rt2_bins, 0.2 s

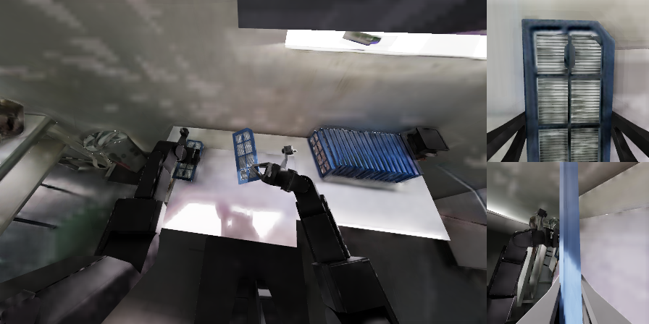R 458 7 145, 48 82 -32, 24 -47 -85, 17. L 554 303 32, 34 -4 -94, -12 -99 -1, 86. Base. Camera 218 26 634, 47 5 -88, 4 -100 -3

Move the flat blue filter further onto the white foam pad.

0 128 128 128 128 128 128 255 128 128 128 129 128 128 70 128 128 128
